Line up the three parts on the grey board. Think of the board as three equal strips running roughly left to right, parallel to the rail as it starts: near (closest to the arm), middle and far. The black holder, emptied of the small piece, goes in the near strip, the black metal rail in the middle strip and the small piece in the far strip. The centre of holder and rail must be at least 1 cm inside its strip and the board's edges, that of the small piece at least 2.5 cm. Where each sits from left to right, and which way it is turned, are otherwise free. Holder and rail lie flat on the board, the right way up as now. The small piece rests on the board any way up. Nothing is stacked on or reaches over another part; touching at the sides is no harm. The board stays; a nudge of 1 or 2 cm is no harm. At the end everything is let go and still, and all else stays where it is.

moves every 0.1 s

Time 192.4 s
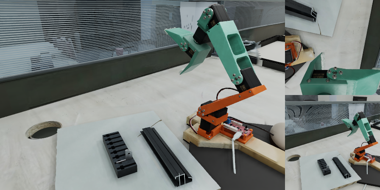C525 R521535362474587543554550432082

R495504499498495499470
R490508498497490498470
R481516490493478496478
R473522483491470494494
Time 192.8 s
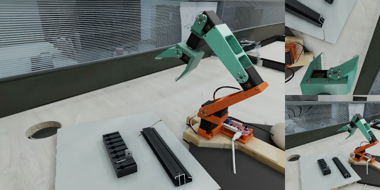C525 R516540359470591529571542444053

R472529469489462490500
R474534457489458486500
R487534452493457484500
R499534452498458483500
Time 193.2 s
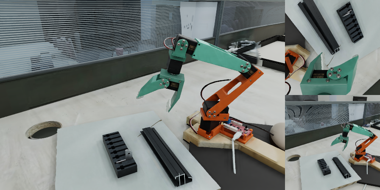C525 R508554342481598502598519493053

R506530463502462485500
R510527474504467486500
R508518484503477491500
R505512490502485495500
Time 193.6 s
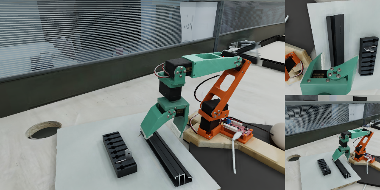C525 R512563332498600502595501531053

R502505495501493498500
R500501498
hold
hold
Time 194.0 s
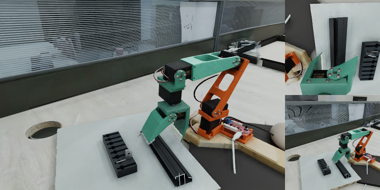C525 R512564332500600503594499534053

hold
R499507499
R500514499
R501518500
R500518500500499501500
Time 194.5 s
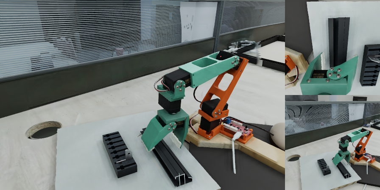C525 R512570332499600502594500535053

R500513500
R500508500
R496503498499500501491
R492500497499500502491
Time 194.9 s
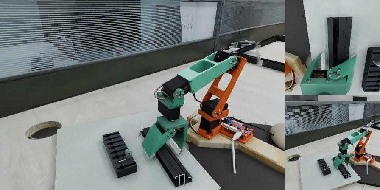C525 R512573331499600502594500535048

R494499497499500501460
R497499499500500501460
R499500500500501500460
R499500500500500500460
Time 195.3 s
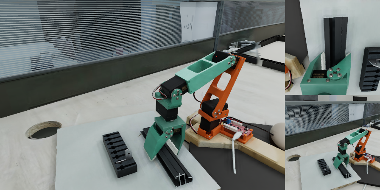C525 R511573331498600502594501535041

R499499500500500501460
R499495500
R500490500
R499488500
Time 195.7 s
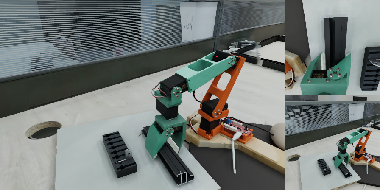C525 R511571331500600503594499535041

R498488500499501502490
R498492500
R499496499
R499498500
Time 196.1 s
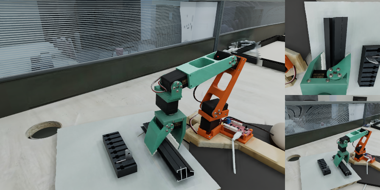C525 R511569331500600503593499536041

R499498500
hold
R499498500
hold
hold
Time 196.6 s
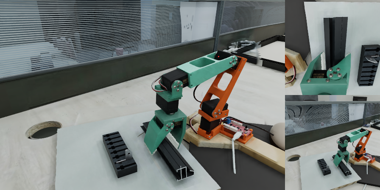C525 R511569331498600502593501536041

hold
hold
R499496496500505500490
R499493493500510499490
R496492485500522499490
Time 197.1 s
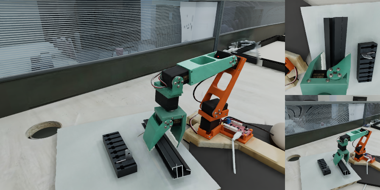C525 R510566329498600502597502524041

R493492479500532499490
R491496474500540499490
R490501471500545499490
R490503470501546499490
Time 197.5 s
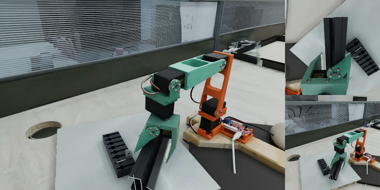C525 R505564318498600502593502462041

R490503470501547499490
R492510473501542499490
R493517476501536499490
R495519483501525499490
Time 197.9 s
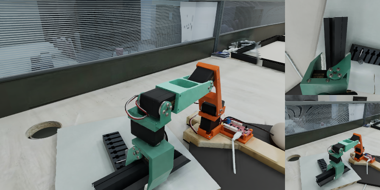C525 R501567308499600503556503418041

R496519488500515500490
R499515494501507499490
R501511499
R502506500501501500514
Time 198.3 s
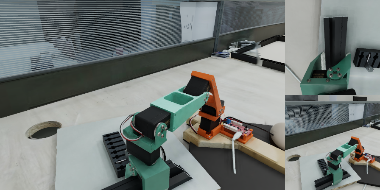C525 R501572307500600505549504413041

R502503500501501499506
R501502499
R502502499
R502502500
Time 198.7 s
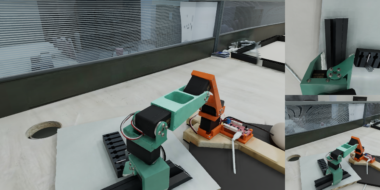C525 R501572306499600503548503413047

R502503500
R501503500
hold
hold
